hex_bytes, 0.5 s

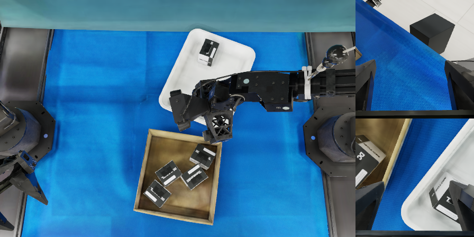R 70 689 190, -25 97 -4, -23 -1 97, 68. L -292 554 -32, 53 56 -64, -77 1 -63, 70. Camera 800, 0 96 28, 100 -1 0

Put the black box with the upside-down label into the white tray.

9EC3A18FC89169B4CE04F800800800800800800000
